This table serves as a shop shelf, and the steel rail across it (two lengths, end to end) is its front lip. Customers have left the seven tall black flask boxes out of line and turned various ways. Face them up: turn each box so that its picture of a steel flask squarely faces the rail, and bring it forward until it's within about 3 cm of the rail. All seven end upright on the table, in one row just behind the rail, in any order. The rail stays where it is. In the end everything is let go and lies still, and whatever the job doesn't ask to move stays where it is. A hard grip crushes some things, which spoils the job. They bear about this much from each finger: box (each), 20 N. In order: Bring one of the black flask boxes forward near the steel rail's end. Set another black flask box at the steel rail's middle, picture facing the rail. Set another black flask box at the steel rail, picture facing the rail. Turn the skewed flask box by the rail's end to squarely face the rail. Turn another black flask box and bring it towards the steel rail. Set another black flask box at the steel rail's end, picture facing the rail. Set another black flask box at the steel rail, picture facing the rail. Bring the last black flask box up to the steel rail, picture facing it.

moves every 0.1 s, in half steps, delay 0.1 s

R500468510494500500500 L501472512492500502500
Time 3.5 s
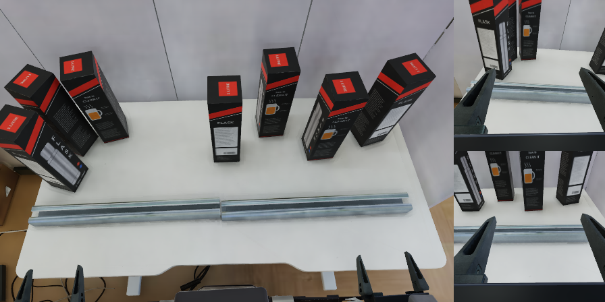C561 R578665279494500600600501506097 L411661272492497600600494508097

R499436522488500499500 L503442526484502501500
R498418538486500499500 L500430544480502503500
R498422548484500497500 L501432554480502503500
R495434558484500497500 L505444564482504501500
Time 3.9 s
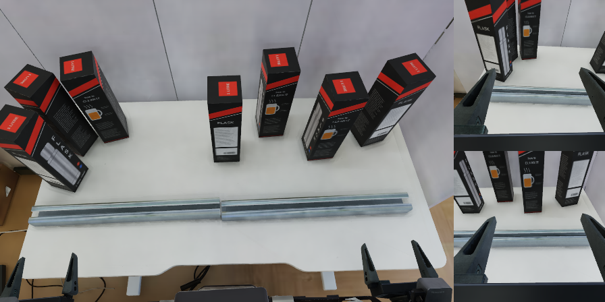C561 R578654284495508600600501505097 L411651278493507600600497507097

R495440562486500499500 L497450568484500501500
R495452566486500499500 L499464570484502501500
R497458568488500499500 L498470572484500501500
R495472552492500500500 L499480556488500501500
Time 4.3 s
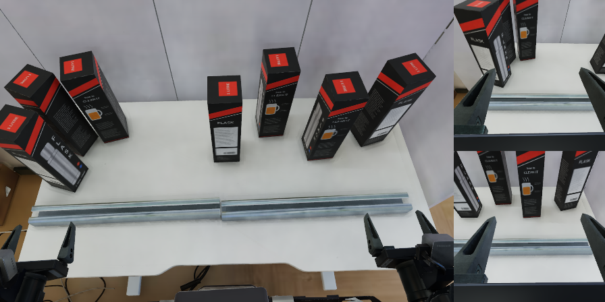C561 R577644296495518598600500505097 L411642291494518598600500506097

R497478554492500500500 L503486558490504502500
R495476562492498500500 L501486566490502500500
R497480556492500500500 L497490560490500500500
R496496544 L524502547
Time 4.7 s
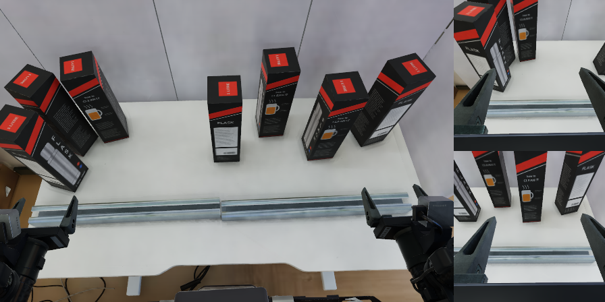C561 R577639307496524597600499505097 L411639302495526596600501505097

R496504538 L550506540
R496508534 L566510535500508496500
R496512532 L568516535498508498500
R496514534498498502500 L566516537
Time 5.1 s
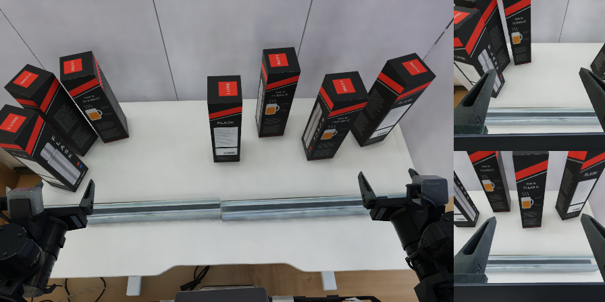C561 R577639314496524597600499505097 L419639310494526596600501506097

R496514532 L564516535498506498500
R498516534 L564516535
R496514536 L564512537
R496516532498498500500 L562514535
